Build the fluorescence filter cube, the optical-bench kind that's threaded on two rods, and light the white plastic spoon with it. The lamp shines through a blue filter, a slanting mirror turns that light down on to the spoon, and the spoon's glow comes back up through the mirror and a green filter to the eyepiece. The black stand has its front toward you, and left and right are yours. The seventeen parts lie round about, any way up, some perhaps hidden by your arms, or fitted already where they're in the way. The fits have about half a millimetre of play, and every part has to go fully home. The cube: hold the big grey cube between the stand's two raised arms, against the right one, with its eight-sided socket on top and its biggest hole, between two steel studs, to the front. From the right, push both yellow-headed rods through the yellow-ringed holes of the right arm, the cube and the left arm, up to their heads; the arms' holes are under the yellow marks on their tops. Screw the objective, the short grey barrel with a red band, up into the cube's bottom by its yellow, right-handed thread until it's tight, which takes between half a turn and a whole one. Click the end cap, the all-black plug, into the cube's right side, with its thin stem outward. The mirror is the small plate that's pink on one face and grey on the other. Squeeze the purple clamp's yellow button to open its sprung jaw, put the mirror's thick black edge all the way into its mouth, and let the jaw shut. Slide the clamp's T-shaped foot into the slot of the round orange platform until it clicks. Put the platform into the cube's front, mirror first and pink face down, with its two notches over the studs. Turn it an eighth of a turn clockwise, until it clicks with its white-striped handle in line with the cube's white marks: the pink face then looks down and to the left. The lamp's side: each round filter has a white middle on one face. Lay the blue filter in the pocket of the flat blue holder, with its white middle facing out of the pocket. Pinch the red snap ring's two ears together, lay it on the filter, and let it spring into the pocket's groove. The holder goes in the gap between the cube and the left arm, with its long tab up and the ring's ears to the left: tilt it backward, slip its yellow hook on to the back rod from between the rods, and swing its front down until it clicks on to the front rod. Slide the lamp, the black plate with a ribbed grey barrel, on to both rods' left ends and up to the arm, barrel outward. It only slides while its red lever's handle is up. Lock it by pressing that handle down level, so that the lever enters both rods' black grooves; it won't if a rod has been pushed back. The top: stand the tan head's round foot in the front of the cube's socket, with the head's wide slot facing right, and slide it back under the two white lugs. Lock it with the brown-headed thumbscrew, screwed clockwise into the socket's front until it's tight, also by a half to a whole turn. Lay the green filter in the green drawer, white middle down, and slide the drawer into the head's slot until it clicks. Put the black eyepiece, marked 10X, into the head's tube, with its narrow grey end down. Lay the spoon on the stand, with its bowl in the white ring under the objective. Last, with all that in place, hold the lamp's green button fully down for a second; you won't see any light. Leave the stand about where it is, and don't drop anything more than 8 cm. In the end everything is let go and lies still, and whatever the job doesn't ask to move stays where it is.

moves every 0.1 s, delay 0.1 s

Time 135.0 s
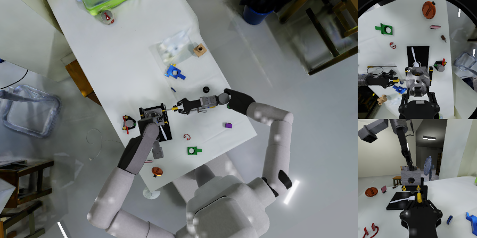C587 R497798280402499480480500598014e614749262 L473778268494597524402499480056e444693183

R497500499
R494499498
R492499497
R490499497
R490500497
R490500497
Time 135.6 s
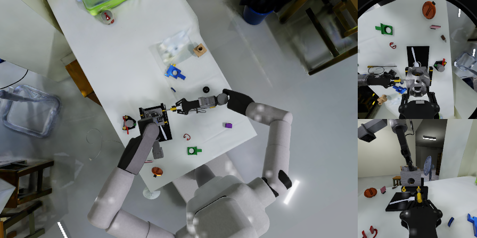C587 R495798280402499481481500598014e613749262 L473778268494597524402499480056e444693183

R491499497
R491499497
R491500497
R490500497
R491500497
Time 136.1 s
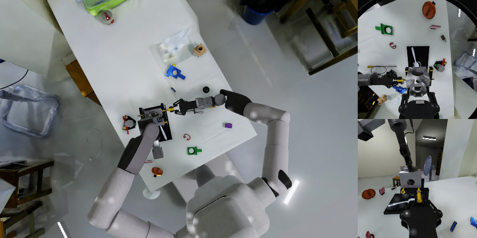C587 R491798279402499481481500598014e611750262 L473778268494597524402499480056e444693183

R491500497
R491500497
R491500497
R492500498
R495500498
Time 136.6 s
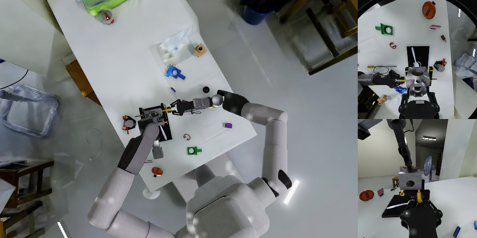C587 R488798279402499481481500598014e609750262 L473778268494597524402499480056e444693183

R497500498
R498500499
R498500499
R498500499
R498500499
R498500499
R498500499
R498500499500500500514
R499500500500500500514
R499500499500500500512
hold
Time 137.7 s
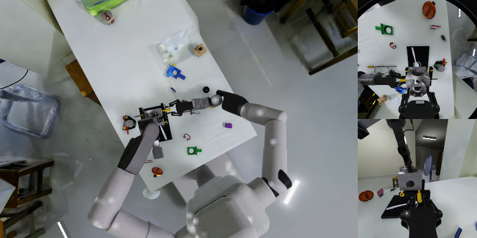C587 R487798278402499481481500598026e609750262 L473778268494597524402499480056e444693183

R514499503501499500500
R529499506501499499500
R537501510501500498500
R530502510505498492500
R523504512508495487500
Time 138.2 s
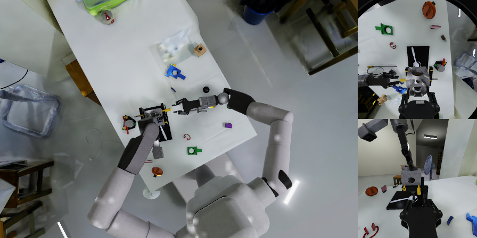C587 R498799280402503479479499598027e615747262 L473778268494597524402499480056e444693183

R518498516510494486500
R517498516511494486500
R517498515510494486505
R517498515510494486505
R516497515510494486500
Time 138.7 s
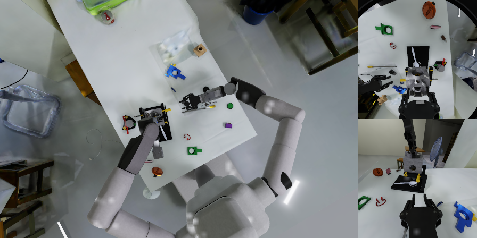C587 R508802286410533471467491594030e620736265 L473778268494597524402499480056e444693183

R516497515510494486500
R516498514510494486500
R516498514510494486500
R516498514510494485500
R515498515510494486500
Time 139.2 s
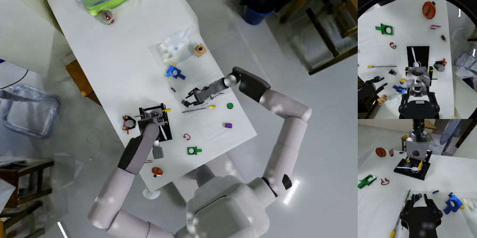C587 R518805292427562470454487588032e621728267 L473778268494597524402499480056e444693183

R515498514510494486500
R515499513510494486500
R514498513510493486500
R514499513510493485500
R514499513510494485500
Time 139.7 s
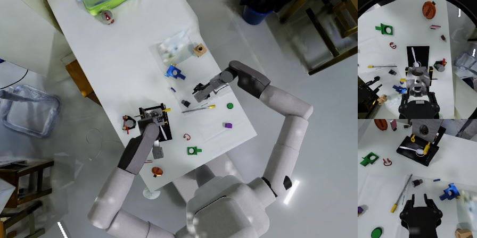C587 R527806299451584476441488580032e619722269 L473778268494597524402499480056e444693183

R514499512509494486500
R514499512509493486500
R514499513510493485500
R513499512509494487500
R510499509507495489500
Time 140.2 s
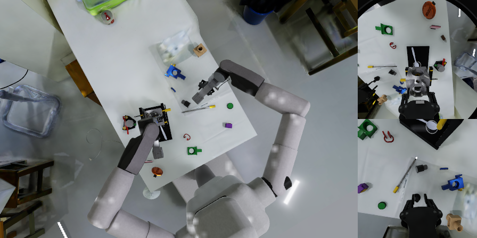C587 R537808306478597488430493571032e614717271 L473778268494597524402499480056e444693183

R509500507506496491500
R503499504503497495500
R503498503502498496500
R504499505503498495500
R505499505504498495500e491488502
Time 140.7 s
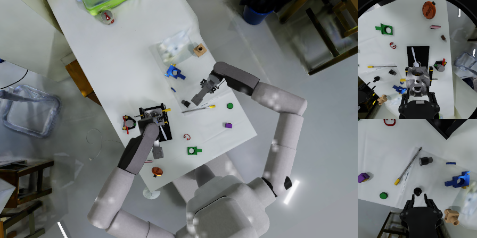C587 R541808308492599494425497567032e610715272 L473778268494597524402499480056e444693183

R505499505504497495500e491486502
R506498507504497494500
R503498505503498496500
R501498503
R500498501
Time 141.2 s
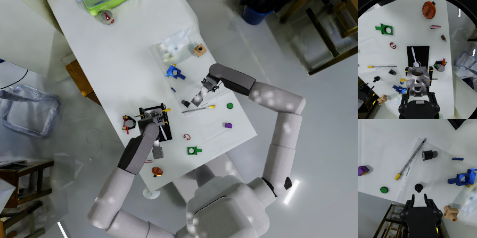C587 R543809311500600499423500564032e607712273 L473778268494597524402499480056e444693183

hold
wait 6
R500500500500508500500
R500500500500516499500
R498499500500519500500
R498500499500520500500
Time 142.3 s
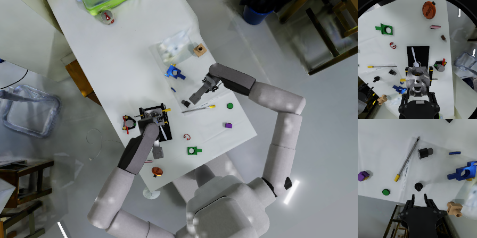C587 R544808311501600500434501575032e607711273 L473778268494597524402499480056e444693183

R498501499500520500500
R498501499500519501500e497497500
R499501499500510501500e498495500
hold
hold
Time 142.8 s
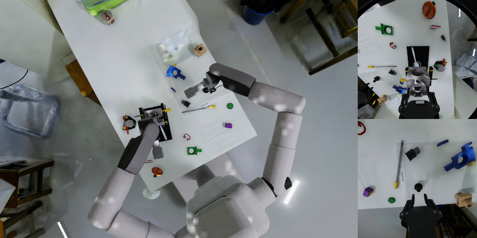C587 R543808311501600500457500590032e607711273 L473778268494597524402499480056e444693183

hold
hold
R499510500500506500500
R499519499500512500500
R501517498499509500500
R501515498499504500500
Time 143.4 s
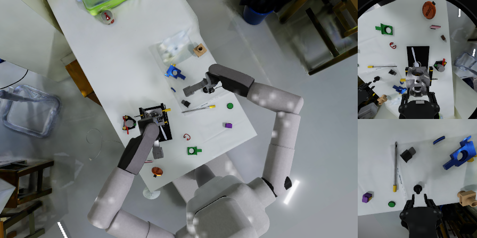C587 R543812311500600500466500594032e606713273 L473778268494597524402499480056e444693183

R500514500500503500500
R501515499499503500500
R501511499499503500500
R501509500
R500509500
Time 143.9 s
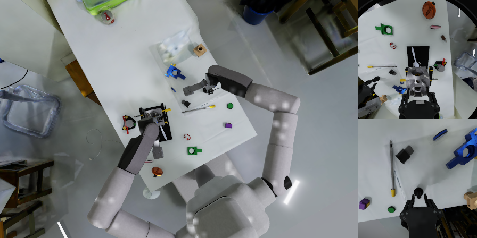C587 R543818311500600500471500596032e605716273 L473778268494597524402499480056e444693183

R500509499
R500509499
R500509499
R501507500
R501504500500500500468
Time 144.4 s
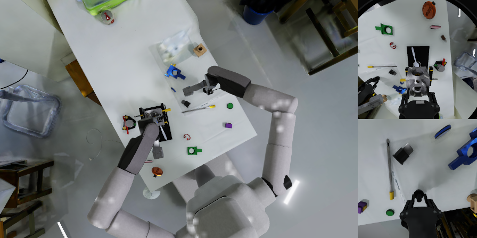C587 R543821311500600500471500596032e604718273 L473778268494597524402499480056e444693183

R500501500500500500468
R500501499500500500481
R500501499500500500486
R500501500500500500486
R501501500500500500486
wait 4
R499479498499501502490
R497458497498501504490
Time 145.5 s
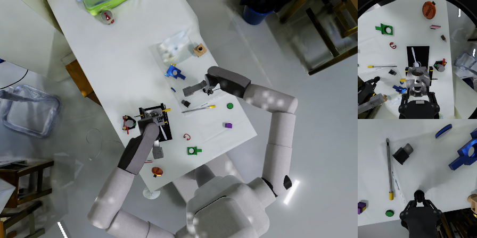C587 R543821310500600499471501596015e605718273 L473778268494597524402499480056e444693183

R489461497497502511490
R485476493495503516490
R489487489493504517490
R489489488493504517490
R489489489493504517490
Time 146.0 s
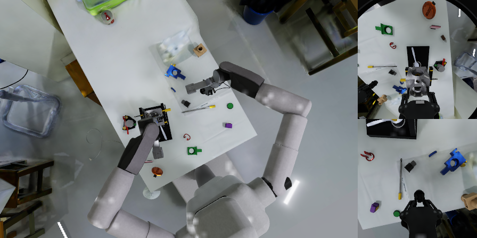C587 R537807306477597491474503597015e615715271 L473778268494597524402499480056e444693183

R489489488493504517490
R490489488493504517490
R490489488493504517490
R489490489493504516490
R489490488492503516490
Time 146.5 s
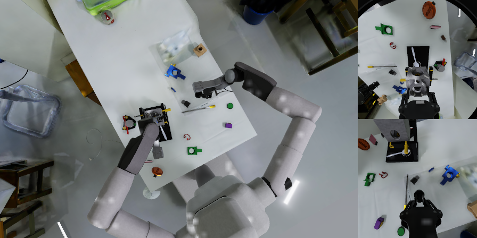C587 R530801300447583482479508598015e626719266 L473778268494597524402499480056e444693183

R489490488493503516490
R491491489493504516490
R490490487492504517490
R490491488493504517490
R490491488493503516490
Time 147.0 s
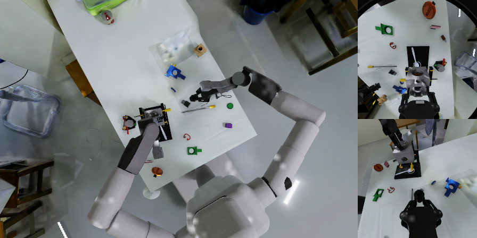C587 R523794294423559477482514597015e631722263 L473778268494597524402499480056e444693183

R490491487492503516490
R489491487493503516490
R490493488493504516490
R486493486492504516490
R481495482492503516490
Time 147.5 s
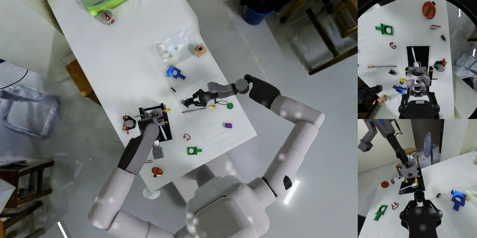C587 R517788288407530477482520596015e632727261 L473778268494597524402499480056e444693183

R475500480494502513490
R472505479495501510490
R472505479496501508490e485523501
R482504487497501505490e492516499
R486503489497500504490
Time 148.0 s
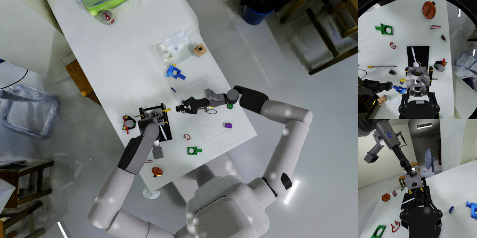C587 R505787279403509479481525595015e626735262 L473778268494597524402499480056e444693183

R486503491498500503490
R485503490499500503490
R488503493499501502490
R490503494499501502490
R492502494
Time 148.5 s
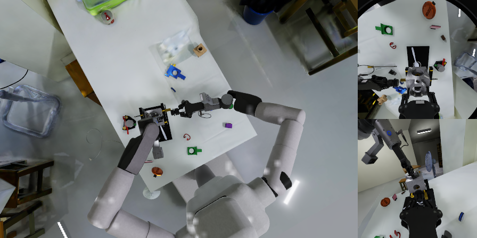C587 R498789275402503480481526595015e622740263 L473778268494597524402499480056e444693183

R493502495
R493501496499500501490
R493501496
R493502496499500502490
R496501498
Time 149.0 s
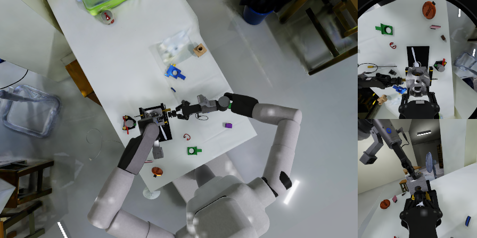C587 R495789273402501480481527594015e620742263 L473778268494597524402499480056e444693183

R499501499
hold
hold
R496500499
R492500498
R491500497
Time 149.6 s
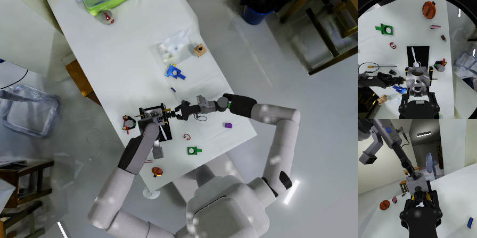C587 R494790272402500480481527594015e619743263 L473778268494597524402499480056e444693183

R492500498
R492500499
R491500499
R493499499
R496499500
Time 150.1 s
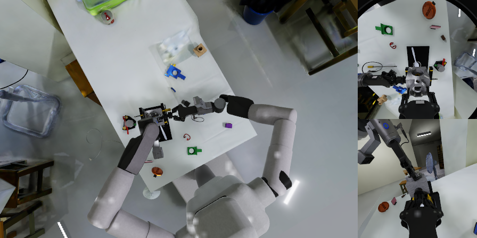C587 R490790271402500480481527594016e616744263 L473778268494597524402499480056e444693183

R498499501
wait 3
R496499500
R494499499
R492499498500501500490
R494500499
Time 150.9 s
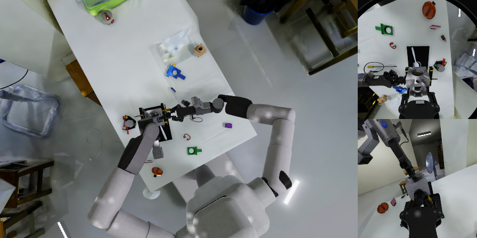C587 R488790271402500480481527594016e615744264 L473778268494597524402499480056e444693183

R493500498
R493500498
R492499498
R494499499
R500500500
